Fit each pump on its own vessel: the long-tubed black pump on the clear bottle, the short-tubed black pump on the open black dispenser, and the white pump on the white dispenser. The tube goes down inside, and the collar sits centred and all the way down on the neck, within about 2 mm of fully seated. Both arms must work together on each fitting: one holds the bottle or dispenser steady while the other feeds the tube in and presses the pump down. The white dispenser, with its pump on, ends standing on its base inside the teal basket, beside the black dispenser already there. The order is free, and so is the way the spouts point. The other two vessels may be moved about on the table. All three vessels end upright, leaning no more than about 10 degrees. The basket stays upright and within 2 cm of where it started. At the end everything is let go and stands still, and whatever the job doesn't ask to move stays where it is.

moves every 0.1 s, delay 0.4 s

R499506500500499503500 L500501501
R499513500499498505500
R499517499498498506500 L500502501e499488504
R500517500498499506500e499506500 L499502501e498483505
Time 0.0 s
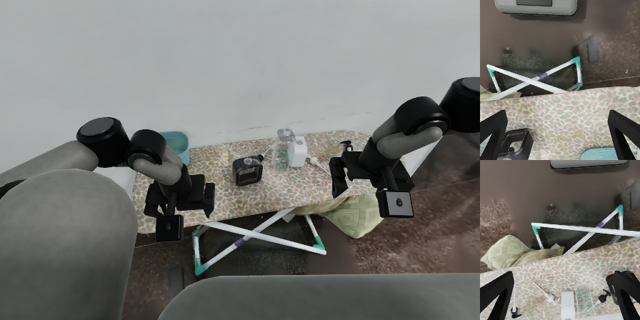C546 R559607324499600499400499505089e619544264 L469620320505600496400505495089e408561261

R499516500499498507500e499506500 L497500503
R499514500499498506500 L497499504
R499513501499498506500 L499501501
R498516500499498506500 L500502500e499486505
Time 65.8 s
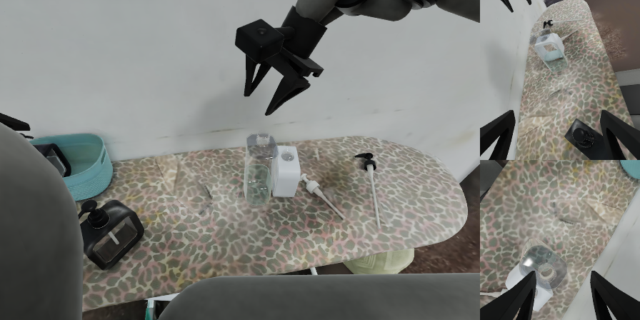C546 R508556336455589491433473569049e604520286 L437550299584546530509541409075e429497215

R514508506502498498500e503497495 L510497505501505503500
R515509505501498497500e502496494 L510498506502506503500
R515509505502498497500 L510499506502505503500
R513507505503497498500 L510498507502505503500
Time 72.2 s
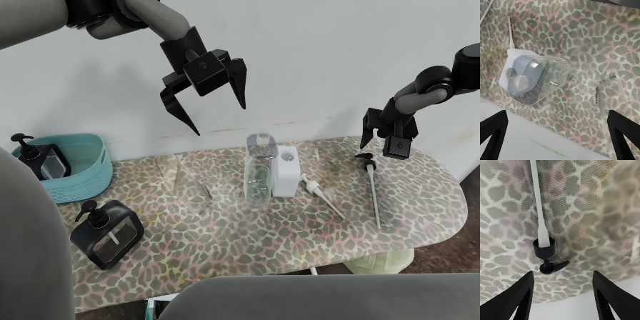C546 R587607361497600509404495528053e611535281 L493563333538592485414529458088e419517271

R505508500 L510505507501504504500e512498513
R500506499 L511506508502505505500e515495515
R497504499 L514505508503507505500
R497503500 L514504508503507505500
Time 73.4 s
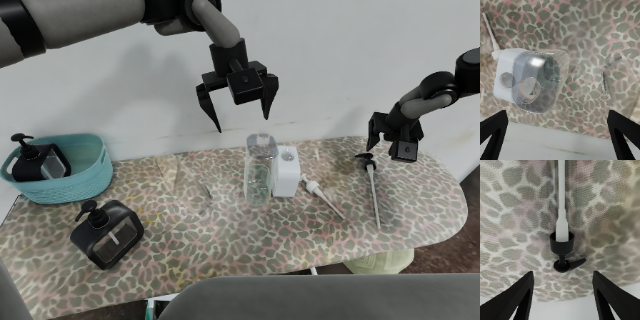C546 R593610363499599510403497524053e611538282 L503570340518597483404514475088e432517286

L509499505502504502500
L510497504502504500500
L507500503501503501500
L505500504501503502500e515488502
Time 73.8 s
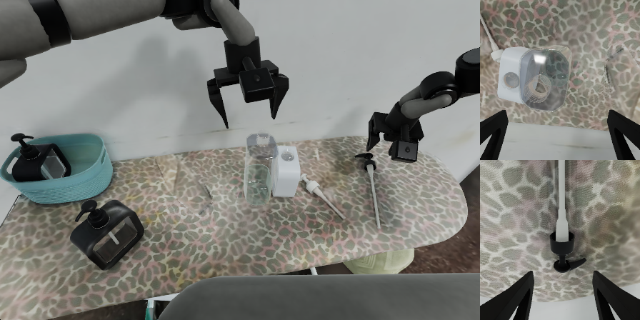C546 R593610363499599510403497524053e611538282 L506571342511598483402508481088e436515290

L505500504501503503500e518485501
L508497503502503502500
L510496503502504501500
L507500503501504501500
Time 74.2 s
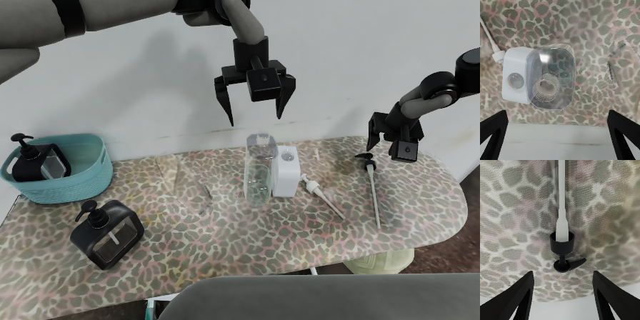C546 R593610363499599510403497524053e611538282 L508570343508598484401506485088e441513292

L505501504501503502500e517490502
L505500504501503503500e519487500
L508497503501503502500
L510496503501504501500
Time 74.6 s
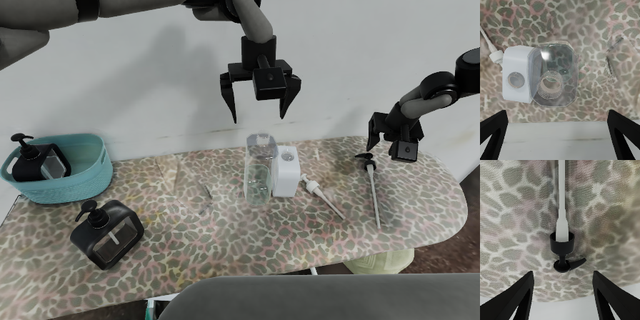C546 R593610363499599510403497524053e611538282 L510570344504599485401502489088e446509292

L505499502501503501500
L503500502e511492499
L502500501e510492498
L503499501
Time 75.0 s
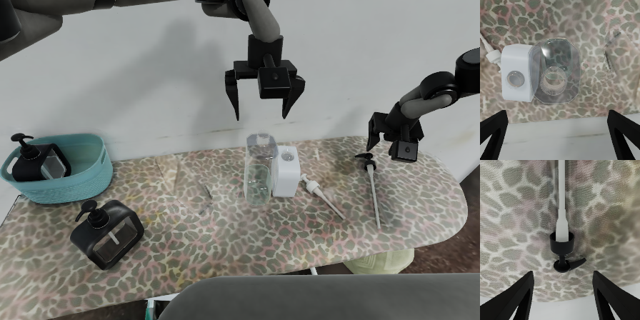C546 R593610363499599510403497524053e611538282 L511570345499599485400498493088e451506293

L505498501
L504499501
L503501500
hold
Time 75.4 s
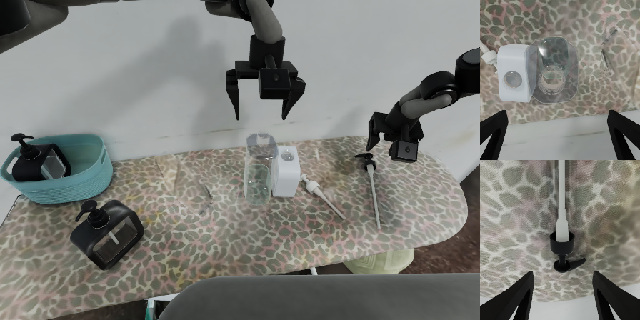C546 R593610363499599510403497524053e611538282 L511570345497599486400496495088e454504293

hold
hold
hold
R500506500498500500500 L499507499
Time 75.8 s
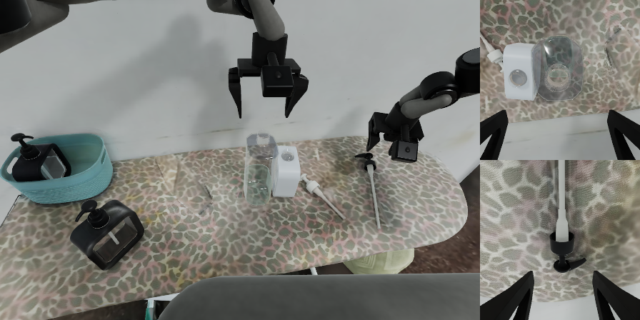C546 R593610363499599510403497524053e611538282 L512570346499599486400498495088e454504293

R500511501497500500500 L499513498500499500500
R498513502496500501500 L498517497
R498514501496499501500 L499517496500499501500e503499499
R499514501496499500500 L498518497500498501500e504499499
R499514501496500500500 L498516498
R498514501496500501500 L500513499501498500500
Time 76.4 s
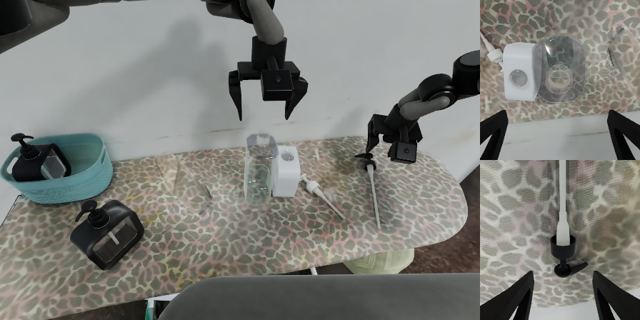C546 R593612363498600508403496524053e609540284 L513572346499599487400499494088e454504293

R498511501 L500511498
R498511501497500500500 L499513497
R498512501497500501500 L499515498
R499514502497499500500 L498519496499499501500
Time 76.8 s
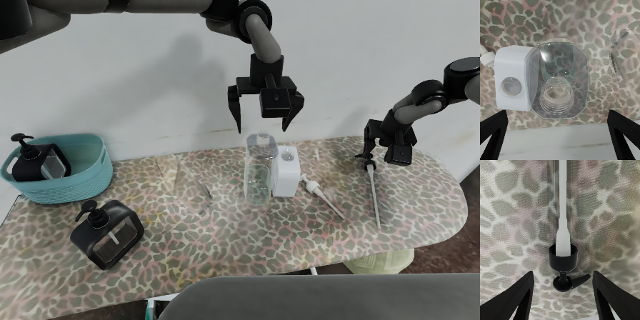C546 R593617363497600502403497524053e606543288 L512578345499599486400498492088e455504293

R498514502496499501500 L498519495499498501500
R496512500496500501500 L499514496
R494510500 L500512497
R497509502498499501500 L500512498500499500500
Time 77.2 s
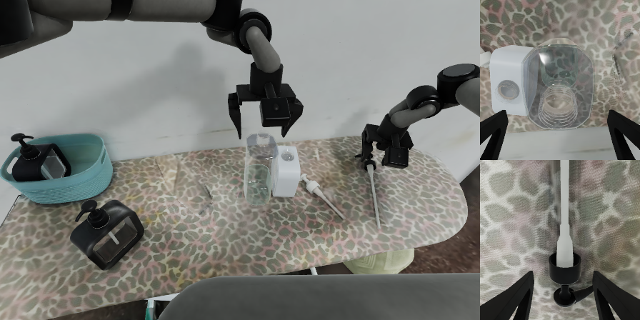C546 R593622363497600498403497524053e603546291 L512582344499599487400498491088e454505294

R500507500498500501460e489501509 L499510497500499500462
R495505499499500501460e495498504 L499506497500500500462
R497501502500500500461 L500503499500500500475
R499499504501501500470 L499502500500500500488
